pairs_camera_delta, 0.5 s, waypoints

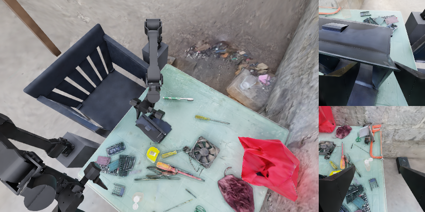R -211 313 502, 64 64 43, -55 77 -32, 86. L -87 75 809, -36 87 33, -88 -43 19, 58. Camera 862, 0 -37 -93

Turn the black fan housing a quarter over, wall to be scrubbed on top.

R: rotation rx=+0.0 ry=+0.0 rz=+0.0 | L: position x=-1 y=+1 z=+0 rotation rx=-0.3 ry=-0.3 rz=+0.0 grip=-58
